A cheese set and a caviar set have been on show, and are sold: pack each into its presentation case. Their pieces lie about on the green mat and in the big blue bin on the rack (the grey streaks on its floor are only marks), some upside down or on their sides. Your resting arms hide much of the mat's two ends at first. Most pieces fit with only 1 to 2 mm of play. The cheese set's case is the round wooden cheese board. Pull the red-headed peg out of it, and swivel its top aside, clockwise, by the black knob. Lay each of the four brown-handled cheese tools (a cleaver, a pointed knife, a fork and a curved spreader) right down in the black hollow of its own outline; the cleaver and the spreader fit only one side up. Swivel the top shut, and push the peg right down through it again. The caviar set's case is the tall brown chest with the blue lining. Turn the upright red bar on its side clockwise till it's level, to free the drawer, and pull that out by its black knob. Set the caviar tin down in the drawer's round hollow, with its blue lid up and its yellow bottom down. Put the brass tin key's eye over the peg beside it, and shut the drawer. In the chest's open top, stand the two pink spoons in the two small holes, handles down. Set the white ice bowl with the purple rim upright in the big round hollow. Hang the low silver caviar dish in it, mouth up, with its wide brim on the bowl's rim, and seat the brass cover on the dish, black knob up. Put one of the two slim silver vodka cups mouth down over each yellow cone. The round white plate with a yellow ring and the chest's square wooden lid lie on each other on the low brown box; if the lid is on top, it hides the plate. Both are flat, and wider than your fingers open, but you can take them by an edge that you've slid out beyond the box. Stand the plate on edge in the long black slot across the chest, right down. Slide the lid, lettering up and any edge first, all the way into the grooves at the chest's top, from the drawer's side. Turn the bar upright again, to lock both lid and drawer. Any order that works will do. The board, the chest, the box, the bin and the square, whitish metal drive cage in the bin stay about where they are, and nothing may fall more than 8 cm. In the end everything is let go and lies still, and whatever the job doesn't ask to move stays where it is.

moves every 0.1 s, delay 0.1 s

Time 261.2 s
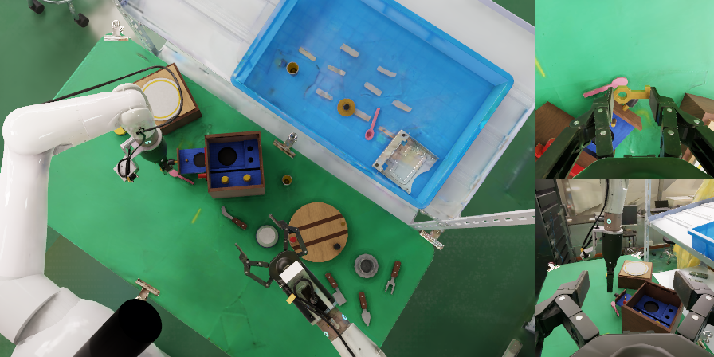C581 R484790274434511575575504566094e523785155 L419865319497600493436503577042e381749312

L525500513504519496490e515491498
L522501512504517497490
L520501510503515498490
L515501508502511498490
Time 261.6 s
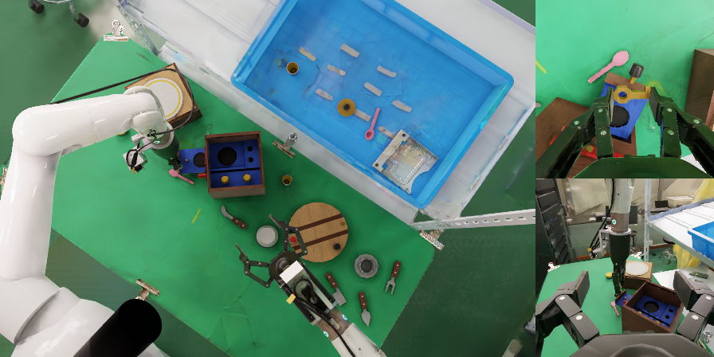C581 R484790274434511575575504566094e523785155 L428865324500600498459502591042e386747311

L511506505502507498490
L506510504502505499490
L505510502501504500490
L504508502501503500490
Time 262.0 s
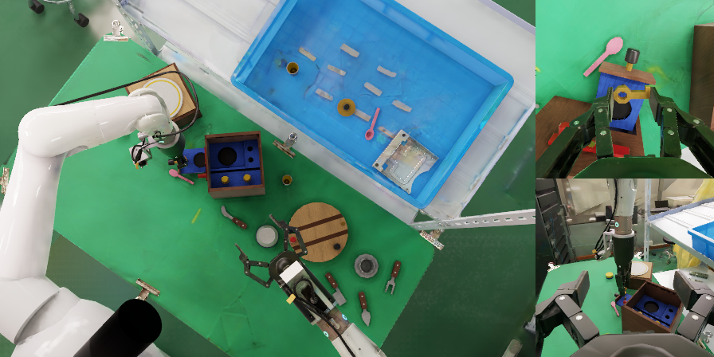C581 R484790274434511575575504566094e523785155 L432867327502600500468501595042e388748311

L503507502501503500490
L503508502500503500490
L503508502500503500490
L503506501
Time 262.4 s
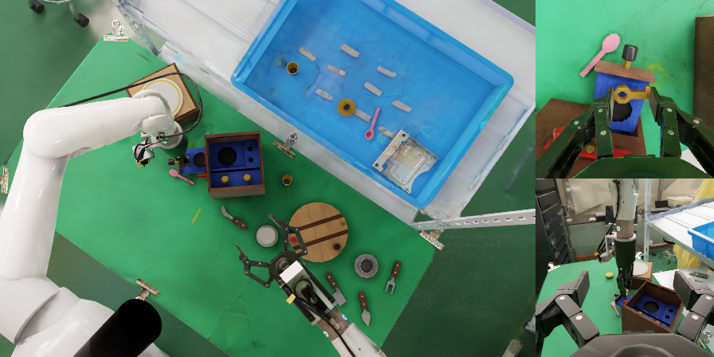C581 R484790274434511575575504566094e523785155 L433870328502600501472500596042e389750311

L502503500
hold
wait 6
L500502500
L500504500
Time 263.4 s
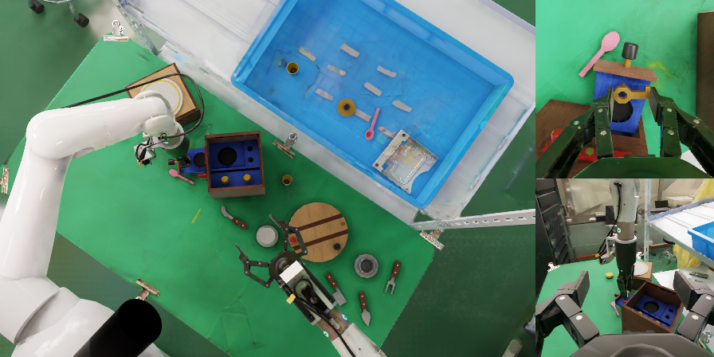C581 R484790274434511575575504566094e523785155 L434871328503600501473500596042e390751311

L500504500
L500503501
L500503501
L500503501
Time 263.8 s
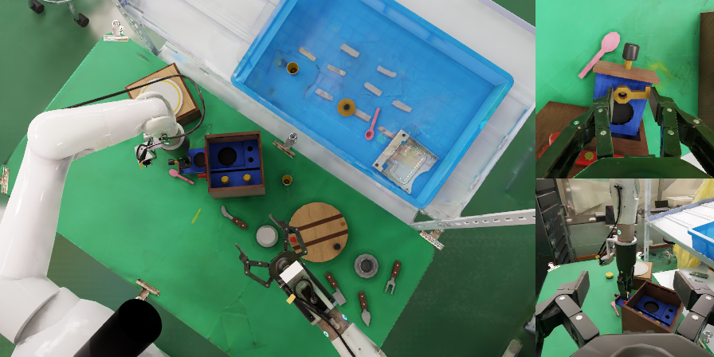C581 R484790274434511575575504566094e523785155 L434872328503600501473500596042e390752311

L500502501
L500502501
L500503501
L500503500
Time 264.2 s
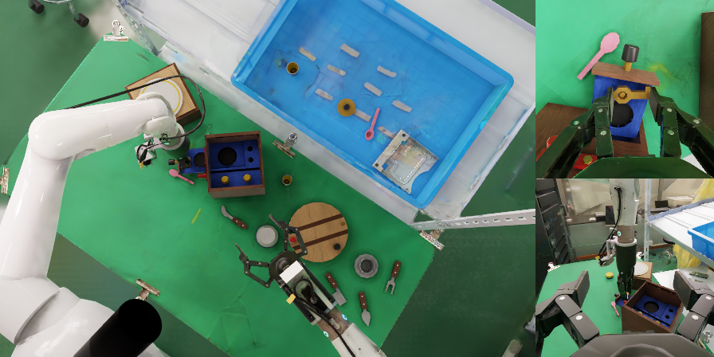C581 R484790274434511575575504566094e523785155 L434873328503600501473500596042e390752310

L500504500
L500504500
L500504501
L500503501
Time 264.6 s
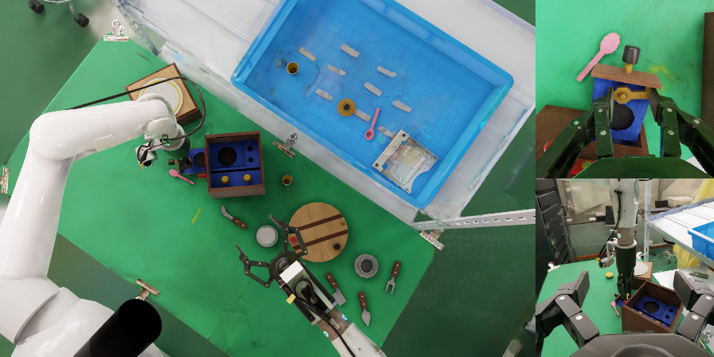C581 R484790274434511575575504566094e523785155 L434875328503600501473500596042e391753310

L500503501
L500504500
L500500500
L500500500
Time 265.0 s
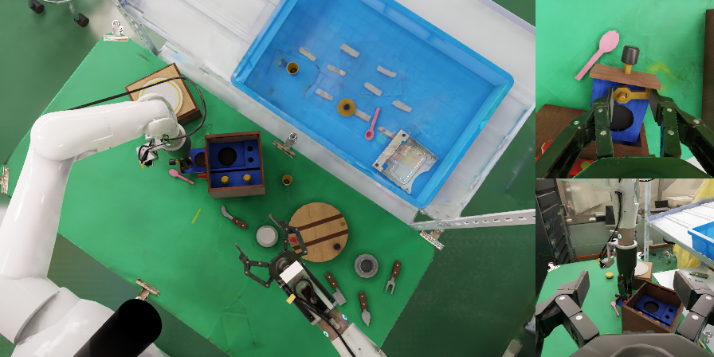C581 R484790274434511575575504566094e523785155 L435875328503600501473500596042e391753310

L500499500
hold
hold
hold
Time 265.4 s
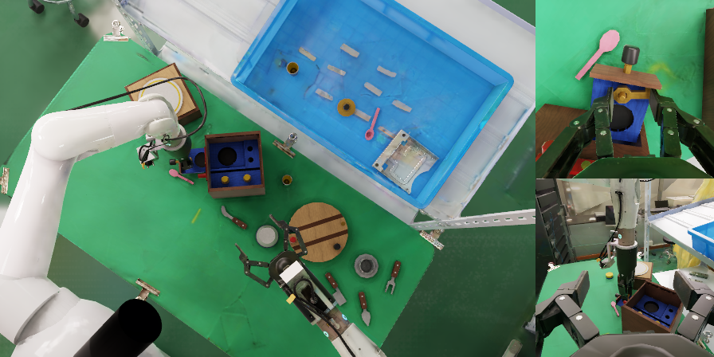C581 R484790274434511575575504566094e523785155 L435875328503600501473500596042e391753310

L499500500500500500514
L499500500500500500508
L499500500500500500506
hold
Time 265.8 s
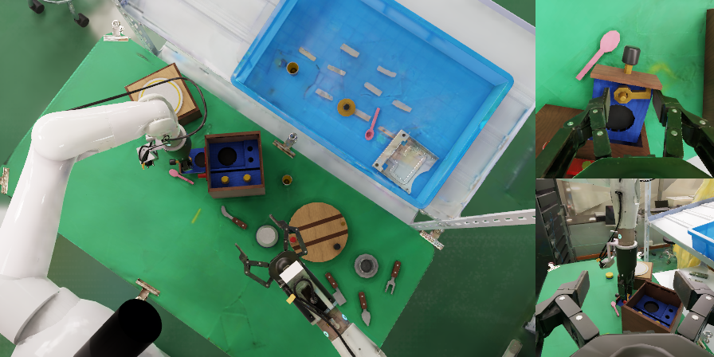C581 R484790274434511575575504566094e523785155 L435875328503600501473500596050e391753310

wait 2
L500493500
L500487500
L501476500
L501468500
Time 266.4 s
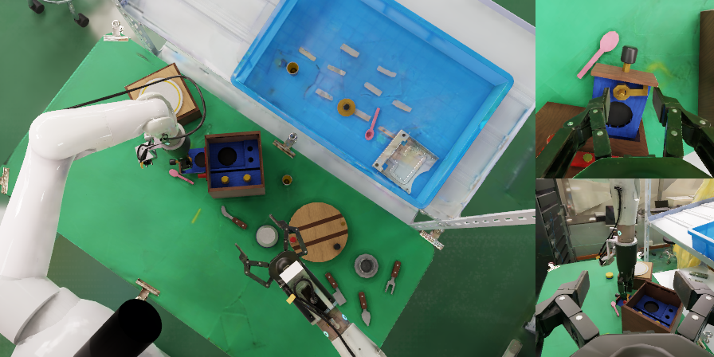C581 R484790274434511575575504566094e523785155 L434872328502600501473500596050e391751310

L502478500
L501493499
L500500498
hold
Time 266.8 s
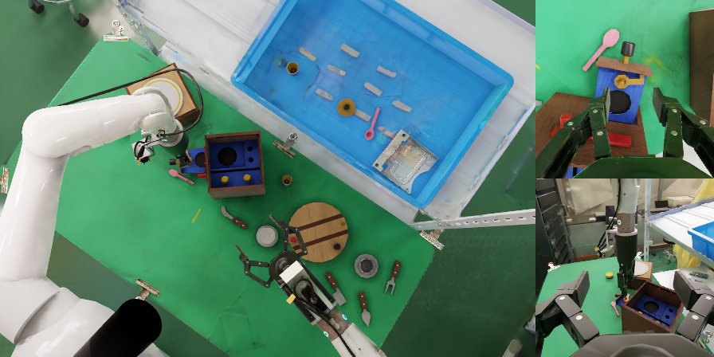C581 R484790274434511575575504566094e523785155 L434865328502600501473500596050e390747311

hold
L489490495500506500488
L477481491499512500488
L476499493500512500492
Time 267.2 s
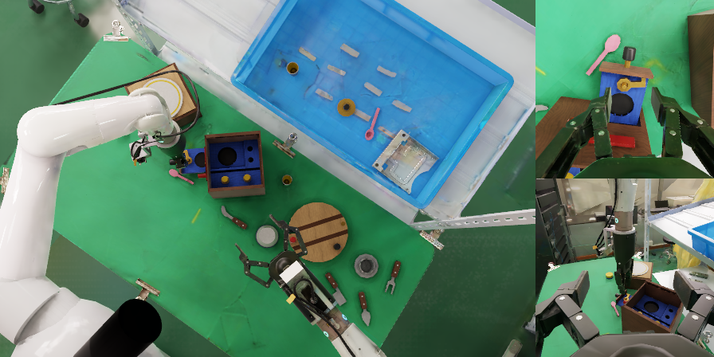C581 R484790274434511575575504566094e523785155 L431862326502600501479500598044e387746311

L481521494500509499500
L487524495500506500500
L491521499500503500500
L496522499501503499500
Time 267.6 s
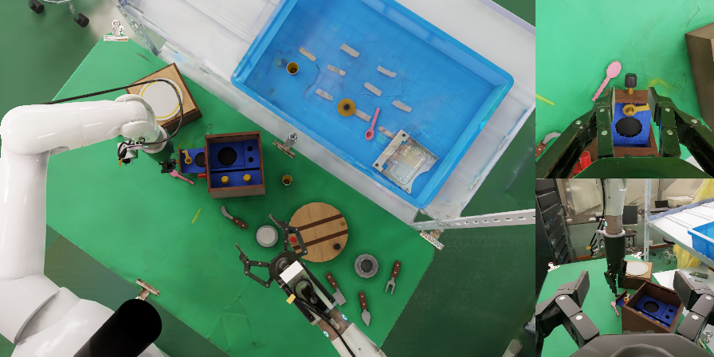C581 R484790274434511575575504566094e523785155 L425868324503600500490500600039e379748312

L495524499
L498522499
L500513501500500500472
L500505501500500501472
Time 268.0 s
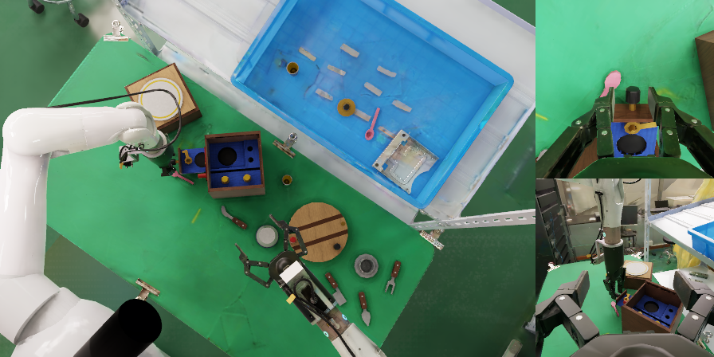C581 R484790274434511575575504566094e523785155 L423876324503600501492500600035e378752312

L502501500500501500481
L500500499500501500495
L500500499500500500495
L500501499500500500495
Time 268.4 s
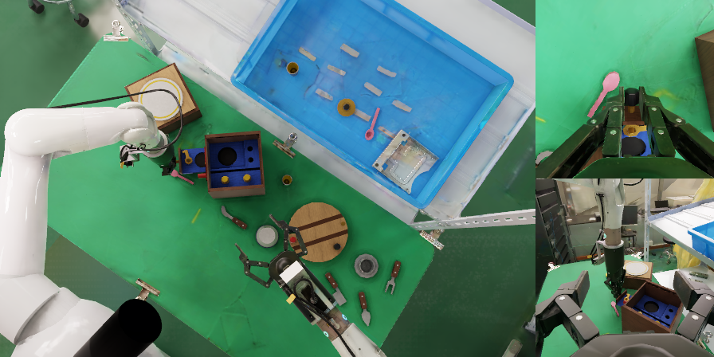C581 R484790274434511575575504566094e523785155 L424877324503600501492499600017e378753312

L496501499500500500505
L493500499
L493500499499500500520
L497500499499500500520
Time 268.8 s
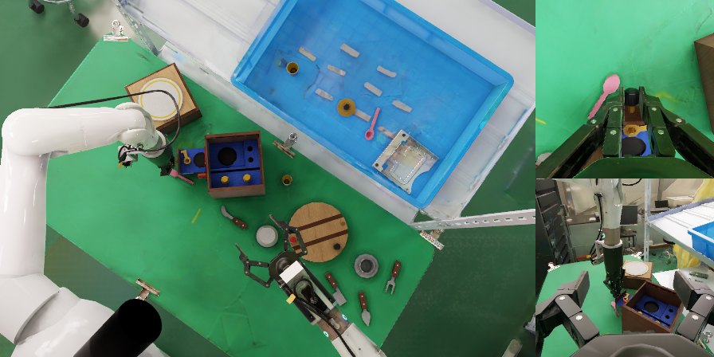C581 R484790274434511575575504566094e523785155 L422877324503600501493500600019e377753312

L499501500500500500515
hold
hold
hold
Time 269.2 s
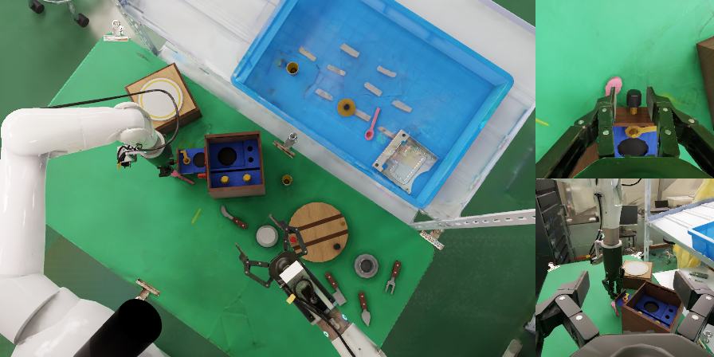C581 R484790274434511575575504566094e523785155 L422877323503600500493500600035e376752312

hold
L500477501
L500455501
L502466501
L500490499
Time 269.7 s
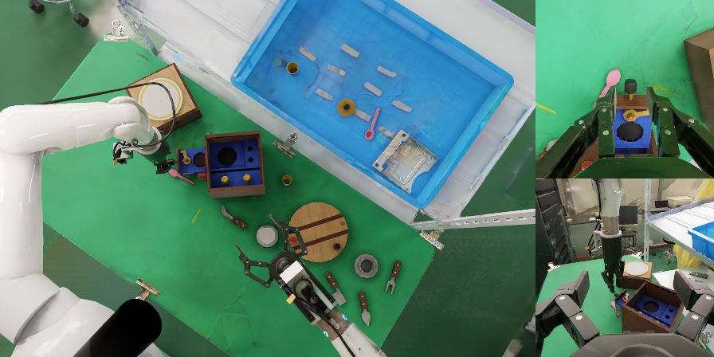C581 R484790274434511575575504566094e523785155 L422867324504600501493500600035e375748312

L499499498
L499499499
hold
hold
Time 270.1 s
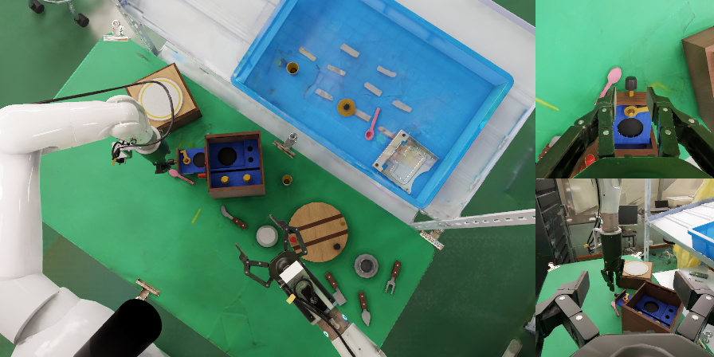C581 R484790274434511575575504566094e523785155 L422866324503600500493500600035e375746312

hold
L489495509500501502522
L477491517500502503522
L475490519500502503516
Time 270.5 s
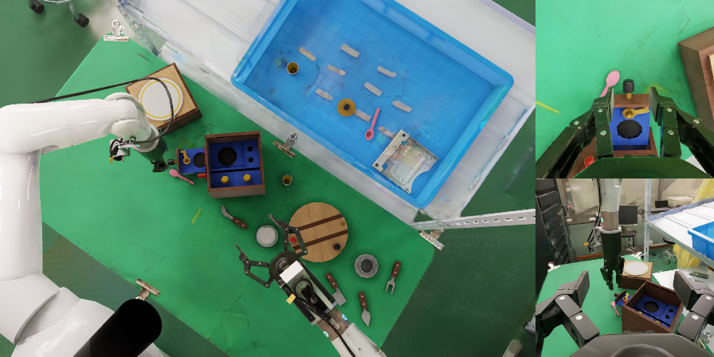C581 R484790274434511575575504566094e523785155 L419864326502600500495500600048e374746312

L473493518499502503508
L472494520499503503505
L472495519500502503500
R498513506498498495489e507492508 L474500518500502503500e496494499
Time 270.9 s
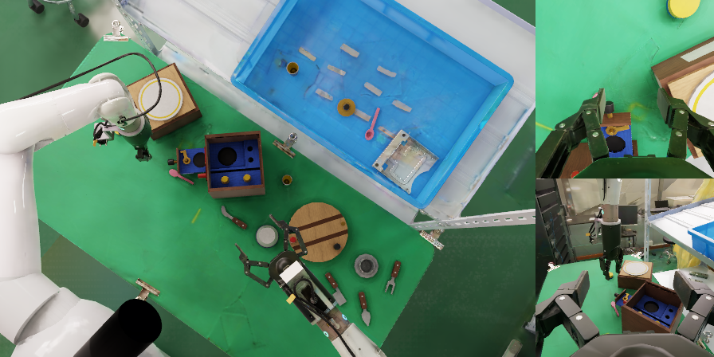C581 R484790274434511575575504566094e524785156 L408861334498600499499501600061e371744312

R496525512496496490489e510490518 L472506520500504503500e497497500
R499524514496496489492 L475507519500503502500
R497523515497495490487 L476513517500502502500
R495525514497494490489 L476517516501503503500
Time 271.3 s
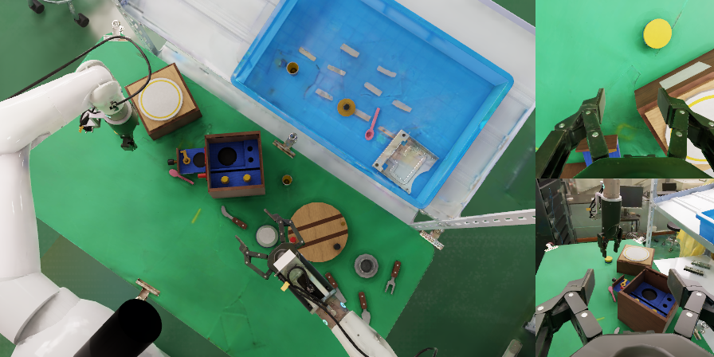C581 R483800278433523570572499569082e526782161 L398863341495600499505501600061e370744312

R494522514498495490492 L477517515501503502500
R496511509499497494500e505493511 L487510510
R497510507499498495489e505492509 L489509508500501501500
R500510507499498495489 L490510508500502501500
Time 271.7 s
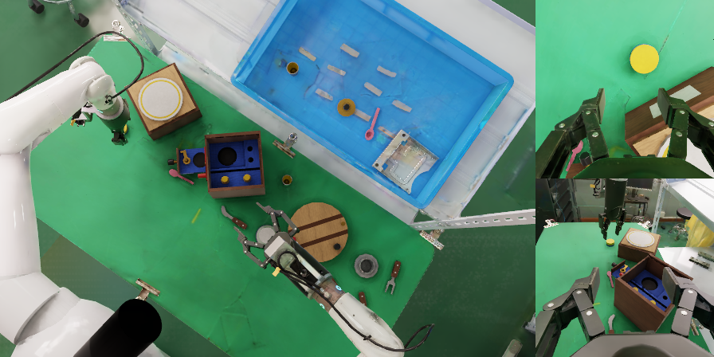C581 R480808282432533565567494574071e528781169 L390868346492600500508500600061e369747312

R499511507499497495492 L490510507501502501500
R498509506500497496500 L493507507
R497507505500498496500 L493506506500502501500e503501500
R498506503499499497500 L493506505
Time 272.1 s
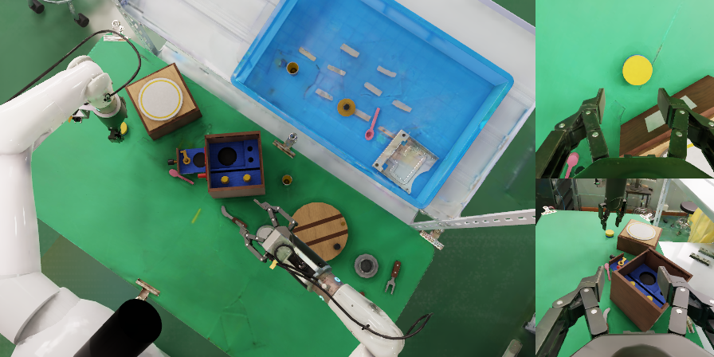C581 R480812284432538563564490576062e529779173 L387871349491600501511500599061e369749312

R499505504499499497500 L496505504
R499506504 L496505504501501501500
R499506504500498498500e503493504 L495505504
R499505503e503492503 L496504503
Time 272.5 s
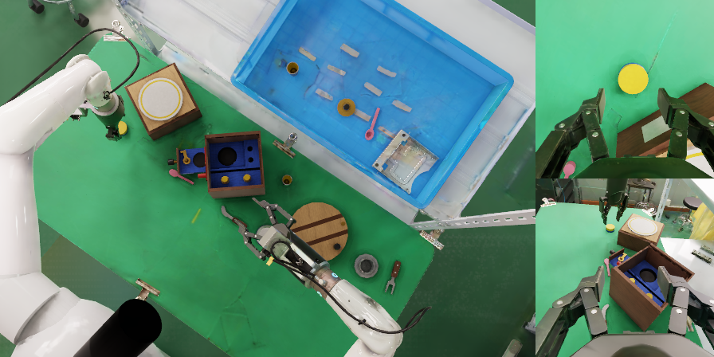C581 R479815285432541561563489577062e529779175 L385873350490600501512500599061e369750312

R501498503 L497502502
R502498502
hold
hold
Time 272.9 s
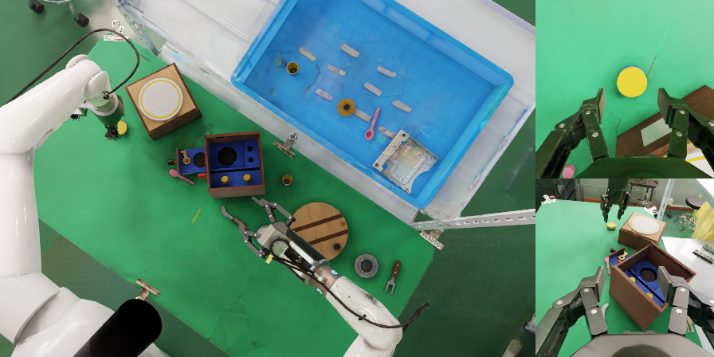C581 R479816286432541561562488578062e530777176 L384873351490600501512500599061e369751312

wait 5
L499512500
L498524501
L498527500
L501523500
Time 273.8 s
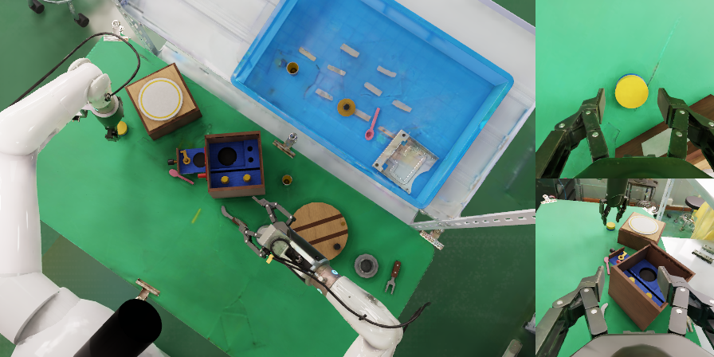C581 R480816286432541561562488578062e530777176 L382880351489599502512500599061e370754312

L503513499
L504504499499501499468
L504500500500501499468
L503500499500500500477
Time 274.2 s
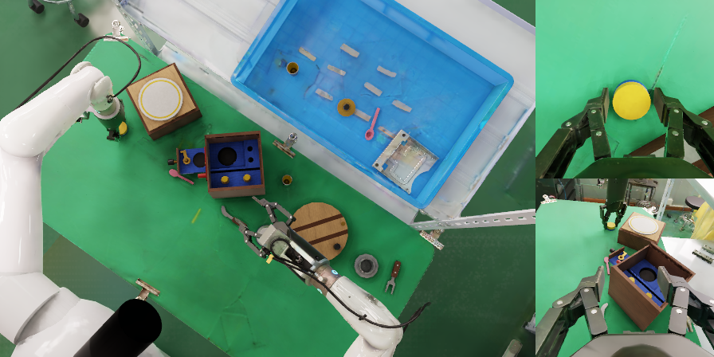C581 R480816286432541561562488578062e530777176 L382884351490599502513500599047e371757311

L502500499500500500489
L502500499499500500489
L502500498499500500489
L502484499
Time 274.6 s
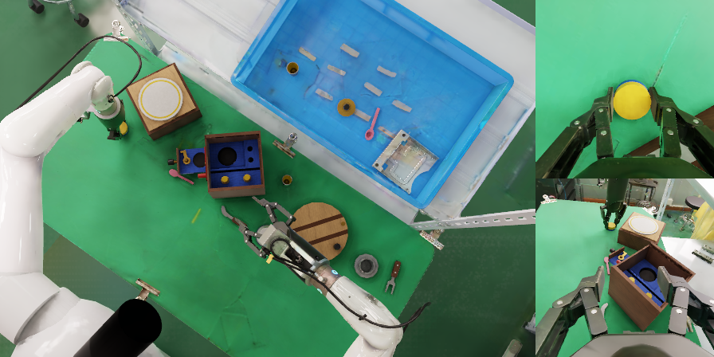C581 R480816286432541561562488578062e530777176 L382884351490599501513500599041e372757311

L501468499
L498475503
L496492502
L497500500
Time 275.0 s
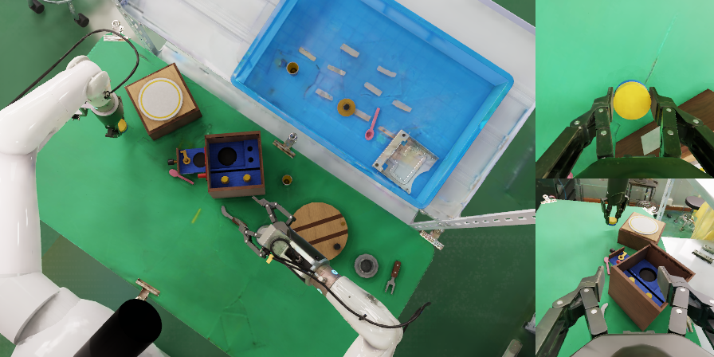C581 R480816286432541561562488578062e530777176 L384876351490600501513500599041e370752312

L498500501
hold
L498500501
hold
hold
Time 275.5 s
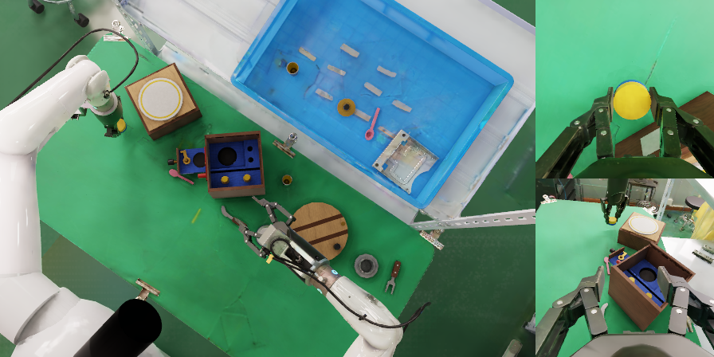C581 R480816286432541561562488578062e530777176 L383876351490599501513500599041e370752312

hold
L510491493499496499490
L520482486498491497490
L527477484498490496490
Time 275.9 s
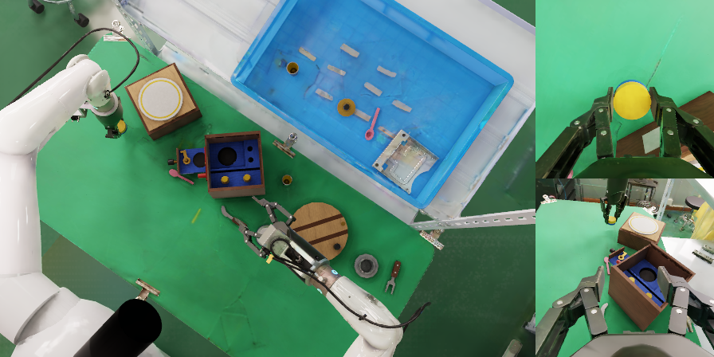C581 R480816286432541561562488578062e530777176 L385874349490600500508501600041e371751312

L518484490498494498490
L518485490498494498490
L523481486498491497490
L528477484498491496490
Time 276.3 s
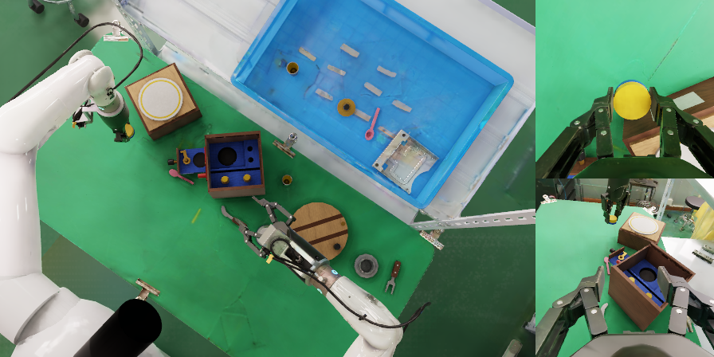C581 R480816286432541561562488578062e530777176 L392867344494600496496504600041e372747312

Re502495496 L518484490499494498490
Re502495496 L518484490498494498490
R503499501 L523480486498492498490
L528477485498491497490e507481498
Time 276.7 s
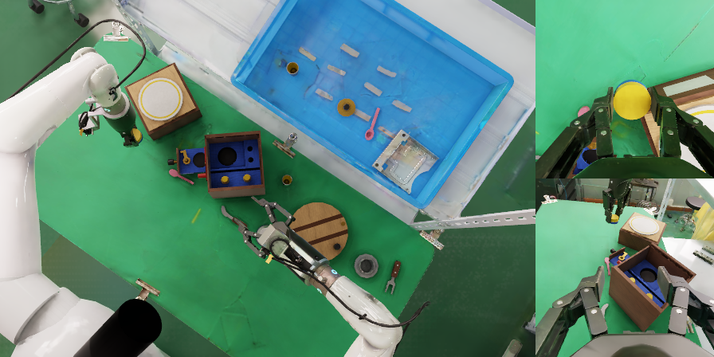C581 R479815286432541561562488578062e531776176 L400860338497600492484507598041e373743312

R500502499 L519485489498495497490e505484498
L517485491499495498490
L521481488498492498490
L527477484498492497490
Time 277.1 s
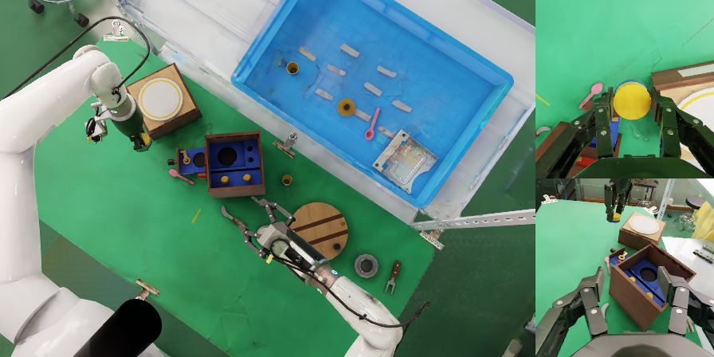C581 R479816286432541561562488578062e531776176 L408853333501599489474510596041e375737311

L518485490499495498490
L519484489499496498490
L522480486498493498490
L528476483497493496490
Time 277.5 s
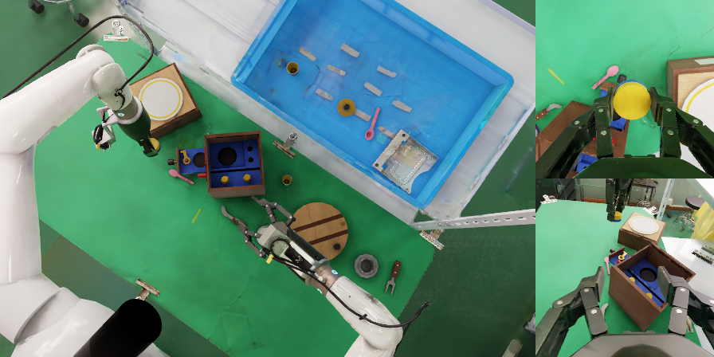C581 R479816286432541561562488578062e531776176 L416846327505599487465513593041e377733310

L518485489498495497490e505483496
L518485490499495498490e506482495
L522480487499493498490
L527477484498494497490
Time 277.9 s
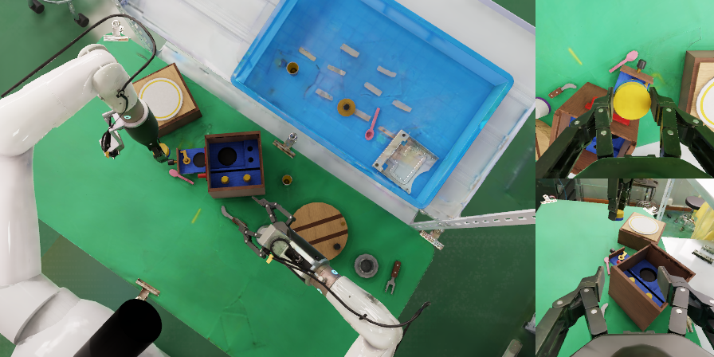C581 R479816286432541561562488578062e531776176 L424839322509598485456517588041e379727309

Re502496497 L518485489498496497490
Re502496497 L518484490498496497490
L522480487498494497490e504484494
L528476484498493496490e505481492
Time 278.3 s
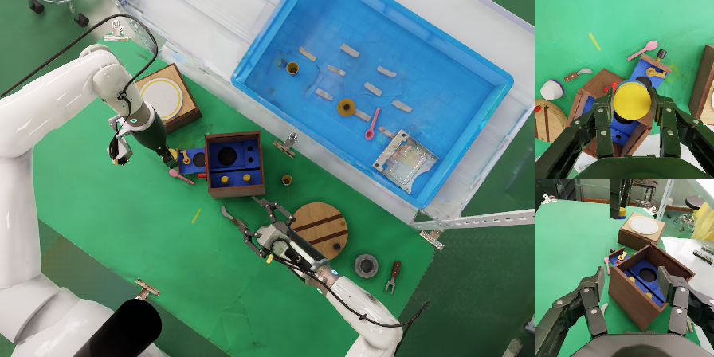C581 R480815286432541561562488578062e531775175 L432832316514598483450522584041e381724308

R499502499 L518485490499495498490
R499502499 L517486490498495497490
R499500499 L522482486497493497490
L528477483497493496490
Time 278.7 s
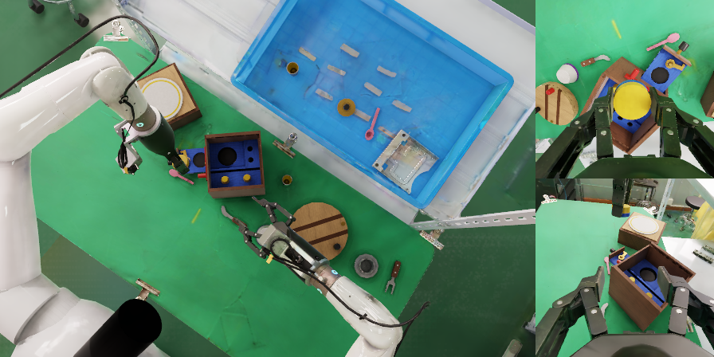C581 R479816286432541561562488578062e531775176 L440826311519596481443526578041e382719306

L519485489498496497490
R496500505502497498500 L520489488498495497490
R491500510504493497500 L527490484496492496490e504492496
R487500511504492498500 L531488481495493495490
